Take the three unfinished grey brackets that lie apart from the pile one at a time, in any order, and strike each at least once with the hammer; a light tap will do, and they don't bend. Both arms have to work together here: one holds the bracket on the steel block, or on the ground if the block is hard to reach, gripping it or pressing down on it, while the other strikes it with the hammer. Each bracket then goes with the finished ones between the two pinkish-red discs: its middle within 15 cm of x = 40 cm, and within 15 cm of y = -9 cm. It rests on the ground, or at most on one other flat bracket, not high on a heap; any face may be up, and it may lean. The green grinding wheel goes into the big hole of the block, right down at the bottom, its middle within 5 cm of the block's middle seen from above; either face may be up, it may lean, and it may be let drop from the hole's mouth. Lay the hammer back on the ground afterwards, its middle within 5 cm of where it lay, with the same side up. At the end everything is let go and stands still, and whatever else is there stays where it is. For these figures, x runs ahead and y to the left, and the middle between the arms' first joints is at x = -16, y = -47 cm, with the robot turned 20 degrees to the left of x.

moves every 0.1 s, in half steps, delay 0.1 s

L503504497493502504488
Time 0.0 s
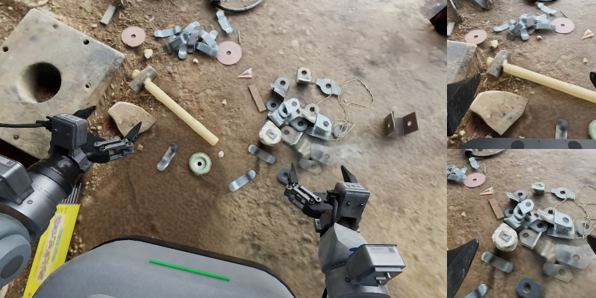C580 R547624267504558581600500495102e543546121 L447620291528555578594500467101e395548152

L507506494485506508488
L512500499478510511491e459518543
L516500498472512513500e454528558
L520496499473514515500
L520500499473514515500
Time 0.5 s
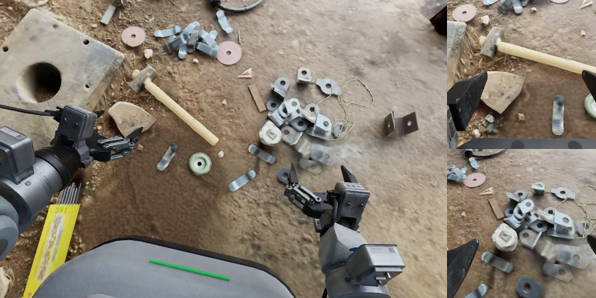C580 R547624267504558581600500495102e543546121 L448624288526573563592501460090e386551163

L520500499472514513500
L509514488466520522500e302422818
L507522478463524525500e368420803
L495526481464524529500e423418775
L495534487475530524500e466430705
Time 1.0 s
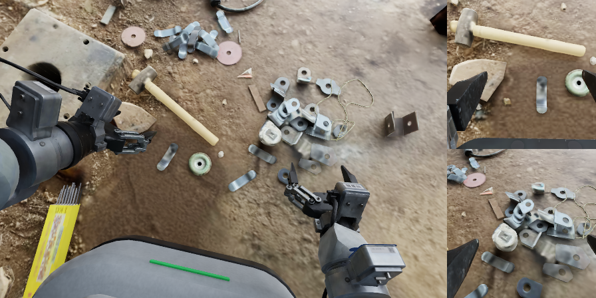C580 R547624267504558581600500495102e543546121 L455626284525590537586497448090e359545211

L509536496489534515500e493450637
L524542488496536507500
L529544485499538504500
L529548483499538504500
L529548483499538502500
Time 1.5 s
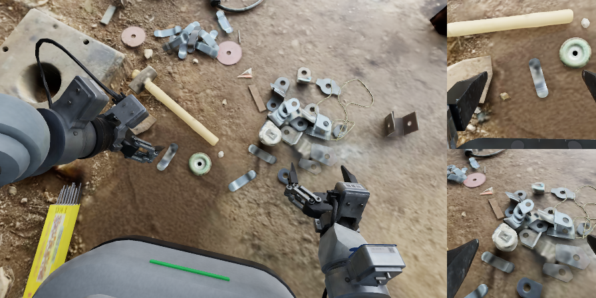C580 R547624267504558581600500495102e543546121 L461636281528593524564500423090e358536241

L531546484500538502500
L529548485501538504500e528500557
L531548482499538502500e533502560
L530546487499538502500
L528546487500538502500
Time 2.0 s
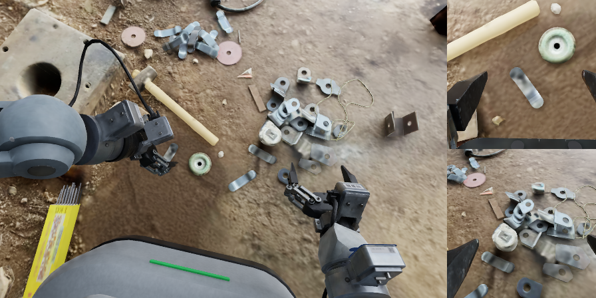C580 R547624267504558581600500495102e543546121 L469646277534593514537500407090e364536253

L528544487500536502500
L517530492500522502500e531496546
L514524497500516502500e530490546
L513522495500520502500
L515522494500518502500
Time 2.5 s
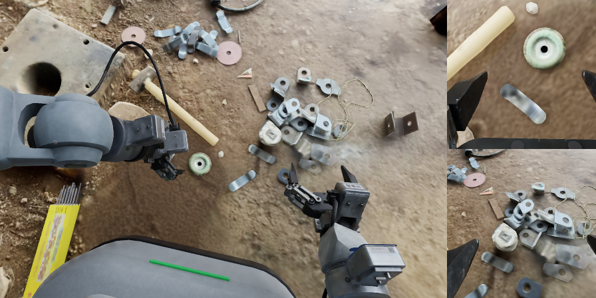C580 R547624267504558581600500495102e543546121 L476655273535594504511500401090e372537264

L512518497500514502500
L510512498500510500500e521490530
L506510501500508500500e522486532
L504512501500510500500
L508512498500510500500
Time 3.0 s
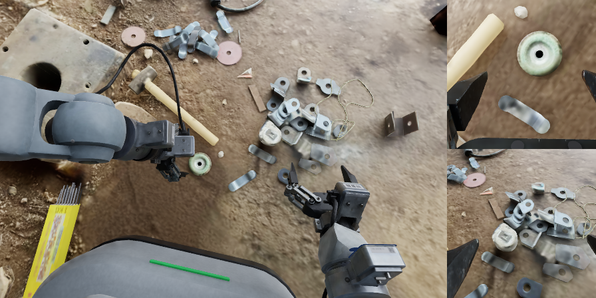C580 R547624267504558581600500495102e543546121 L478658272535594500502500400090e377536270

L508514498500510502500
L508510498500508500500e522492525
L504504501e515488521
L499502504
hold
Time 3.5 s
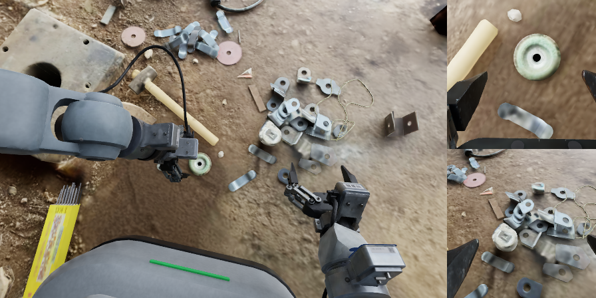C580 R547624267504558581600500495102e543546121 L479660272535594499497500400090e381535274

hold
hold
L503518495
L506538492
L505552486
L503556487
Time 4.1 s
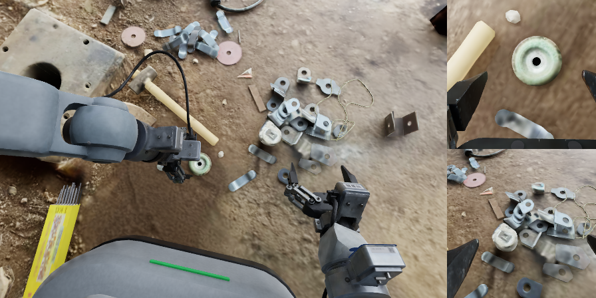C580 R547624267504558581600500495102e543546121 L481665271535594499497500400090e384538274

L504554491e532524507
L503552495e535520508
L500540500
L499528502
L500516498
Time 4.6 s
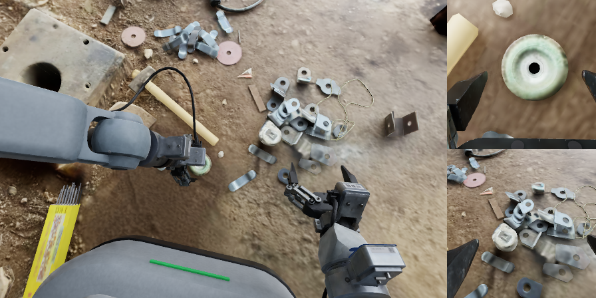C580 R547624267504558581600500495102e543546121 L482675270535594499497500400090e389542275

L501510498
L500504498500500500460
L500502498500500500460e506496507
L500502498500500500464e506496507
L500500500500502500479
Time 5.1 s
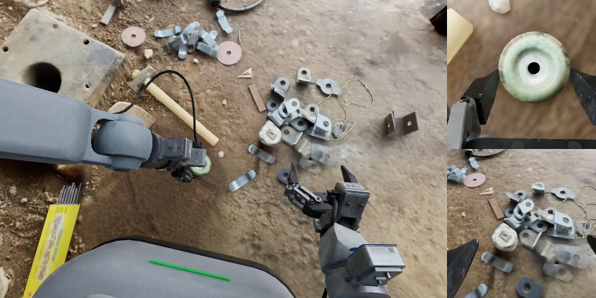C580 R547624267504558581600500495102e543546121 L482677269535594499497500400067e391543275

L500500500500500500479
L500500500500500500479
L500480500
L500460500
L502438501
L506426501
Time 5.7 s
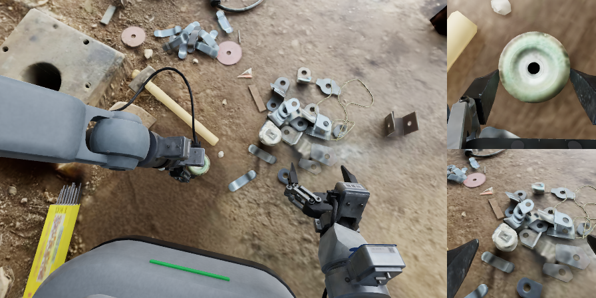C580 R547624267504558581600500495102e543546121 L481673269534594499497500400067e389541276

L508448500
L508478498
hold
hold
hold
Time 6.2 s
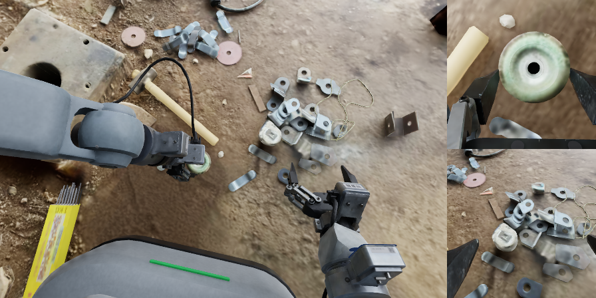C580 R547624267504558581600500495102e543546121 L482665269535594499496500400067e385536277

L485496506
L474492512
L458488522
L451482526
L441482530500498500490
L440480533
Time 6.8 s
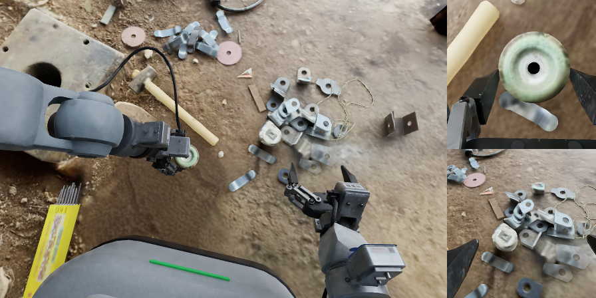C580 R547624267504558581600500495102e543546121 L473662274535594499497500400067e379530275

L439480531e465454492
L438480533502498500490e467456489
L438480533
L438480531
L440480533
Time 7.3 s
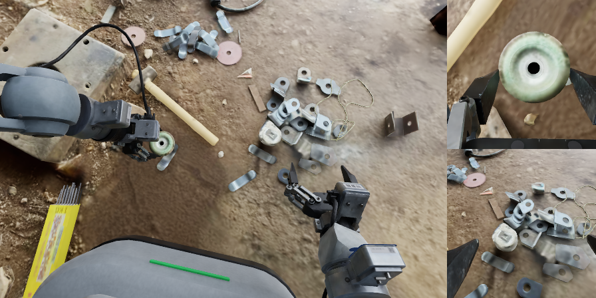C580 R547624267504558581600500495102e543546121 L457657282535594499499500400067e370520272

L438482535500498502490
L435482536
L437480536e465476465
L435482536502498500490e466480463
L437484538
